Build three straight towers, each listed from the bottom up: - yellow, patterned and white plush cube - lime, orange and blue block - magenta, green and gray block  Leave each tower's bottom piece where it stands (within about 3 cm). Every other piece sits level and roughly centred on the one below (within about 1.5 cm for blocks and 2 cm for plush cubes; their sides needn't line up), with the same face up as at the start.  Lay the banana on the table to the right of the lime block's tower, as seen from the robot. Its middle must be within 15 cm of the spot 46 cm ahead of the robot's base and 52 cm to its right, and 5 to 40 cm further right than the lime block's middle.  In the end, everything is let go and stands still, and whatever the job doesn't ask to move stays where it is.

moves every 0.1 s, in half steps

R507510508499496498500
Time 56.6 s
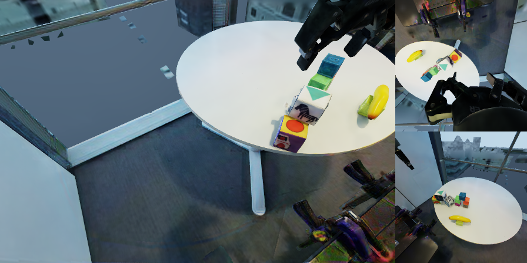C551 R552548322496598520405502469088e630450222

R513522516497492499500
R528542530495482498500
R539558547494476497500
R532548542496480497500
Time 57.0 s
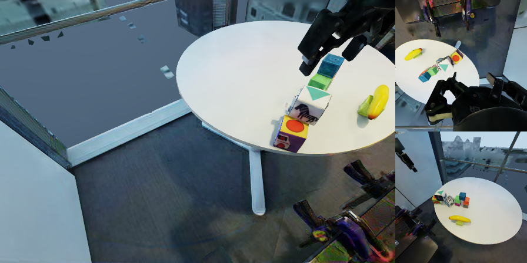C551 R556553325496599516407502462088e629450226

R534554546496478497500
R535556547495476496500
R543564554495472496500
R547570559494470497500
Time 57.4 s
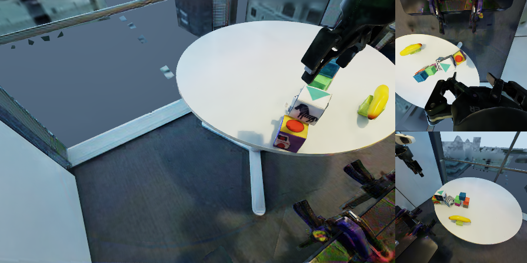C551 R561561330496599512412502452088e626448234

R549572562494470497500
R548574563493468495500
R546572564494468494500
R542570566494468494500
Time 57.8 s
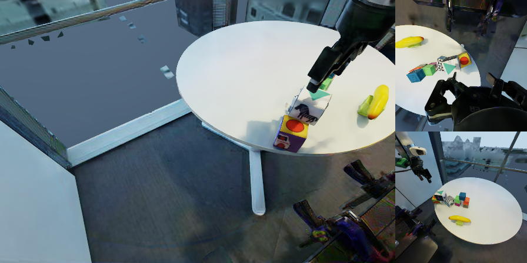C551 R568572337496600507420501440088e623448244

R541568569495468496500
R539564568495470496500
R530548556496478497500
R525542550496480497500
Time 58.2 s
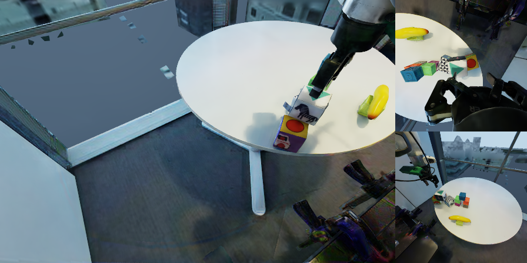C551 R574581343498600504428501430088e619449253

R520534546496482497500
R517530543497484499500
R515526540500486500500
R512522535500488500500
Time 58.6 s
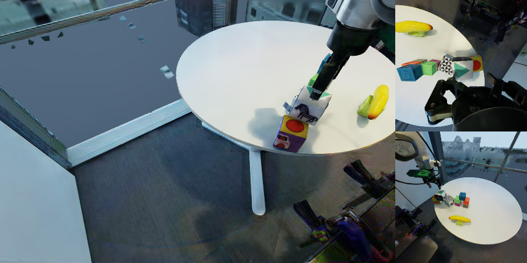C551 R577586348499600501434500425088e616451260

R510518531500490500500
R508514527500492500500
R510512527501492502500
R510512527501492502500
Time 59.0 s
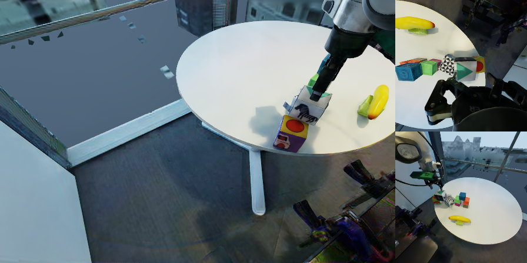C551 R578588349500600500437500423088e615451263

R511512528501492502500
R508508523
R504504520
R501500518
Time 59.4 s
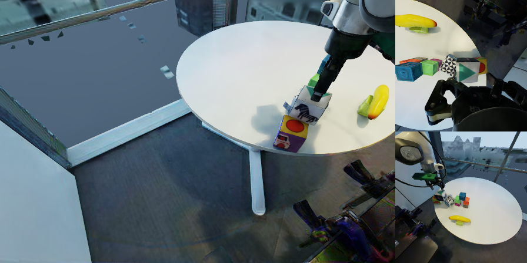C551 R580590351500600499439500421088e615452265

R500498516
R500498516
R499498512
R499500507
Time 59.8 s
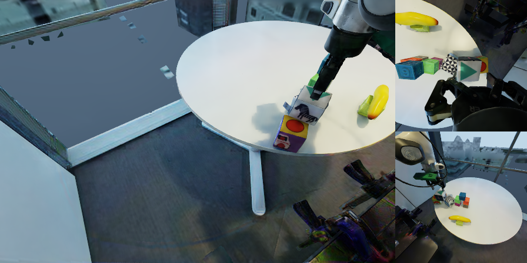C551 R580590352500600500440500420088e615452266

hold
hold
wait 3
R499504503
R499508507
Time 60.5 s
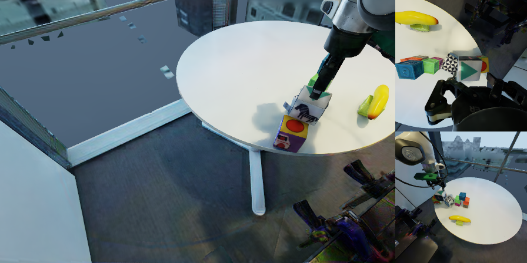C551 R580590353499600500440500420088e614452266

R499514510
R499516512500502500500
R500518509
R501520506
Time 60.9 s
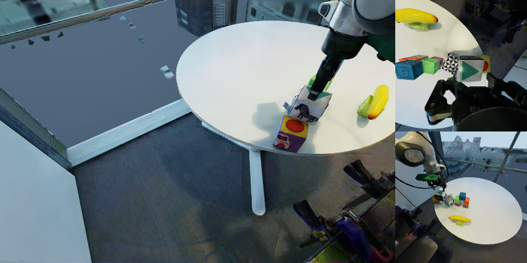C551 R580592354499600500439500421088e614453268

R502520504
R501520502
R501520502
R501520502
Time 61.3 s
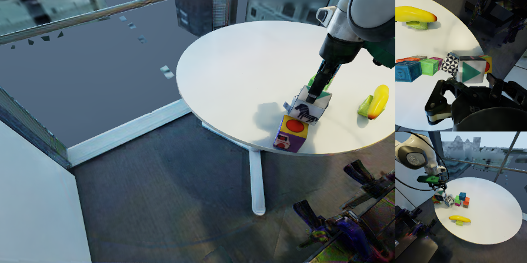C551 R580595354499600500439500421088e613454270

R501520502
R500522500
R500516500
R500516500
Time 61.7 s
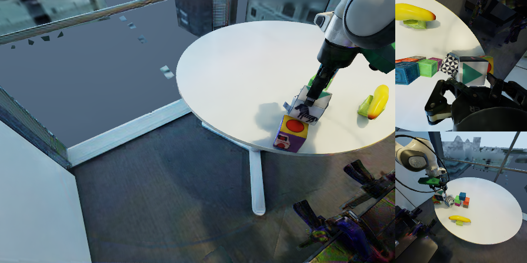C551 R580598354499600500439500421088e612455272

R500516500
R500518500
R500520500
R500522500
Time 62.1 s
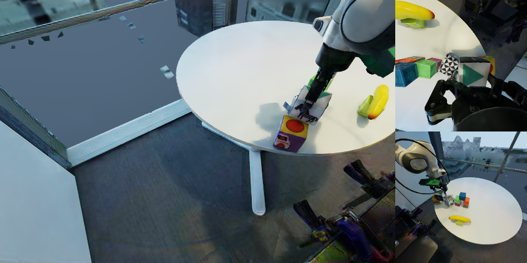C551 R580601354499600500439500421088e611456274

R500522500
R500522500
R498520501
R497516499
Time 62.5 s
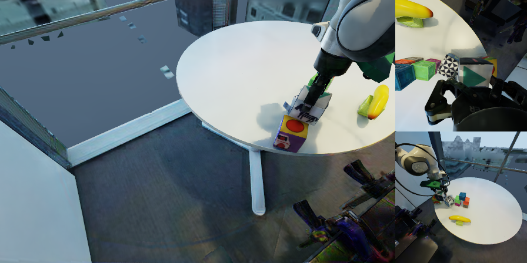C551 R580604354499600500439500421088e610457276

R497510499
R497504499
hold
hold
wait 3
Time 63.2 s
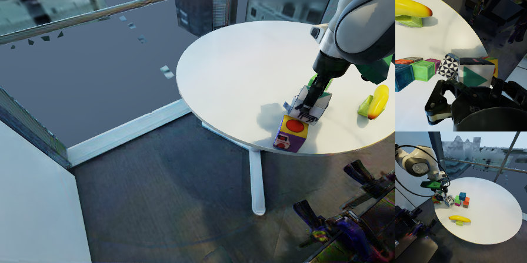C551 R580605354499600500439500421088e610458277

hold
hold
hold
hold
